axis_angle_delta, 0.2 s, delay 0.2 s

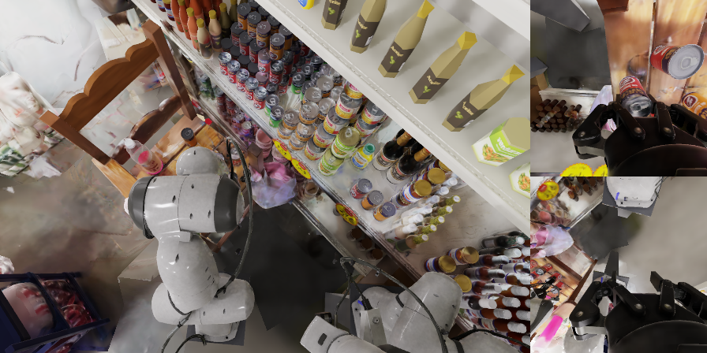R -68 -22 456, -2 9 -100, -98 -21 0, 72. L 369 348 91, 10 -7 -99, 62 78 1, 56. Camera 72 133 1335, 30 2 -95, 8 -100 0

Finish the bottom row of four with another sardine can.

right position: 0.0 0.0 0.0; rotation: 0.51 0.80 0.33 0.1; gripper: 7.1
left position: -0.6 -0.6 5.7; rotation: -0.79 -0.11 0.60 1.4; gripper: 1.6
